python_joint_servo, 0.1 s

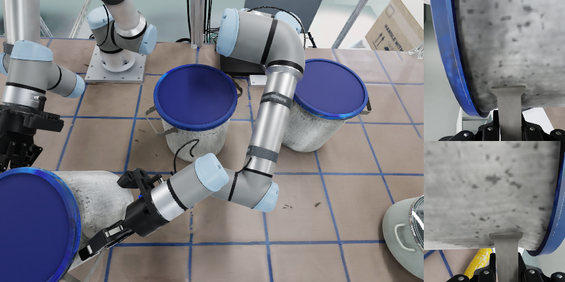R joints 70 -74 124 -203 -80 -84, 673 -438 258, 88 -16 -45, 40 -26 88, 23. L joints -107 -151 -51 -2 49 97, 823 -216 254, 45 -84 -31, -30 19 -94, 21. Camera 867 4 795, -49 6 -87, 2 100 6
right.servo_j([1.218, -1.296, 2.165, -3.539, -1.399, -1.458])
right.gripper.move(0.023)
left.servo_j([-1.875, -2.628, -0.897, -0.040, 0.852, 1.686])
left.gripper.move(0.021)

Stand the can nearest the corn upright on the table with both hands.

right.servo_j([1.259, -1.177, 2.174, -3.813, -1.446, -1.467])
right.gripper.move(0.000)
left.servo_j([-1.852, -2.710, -0.850, 0.170, 0.817, 1.646])
left.gripper.move(0.000)
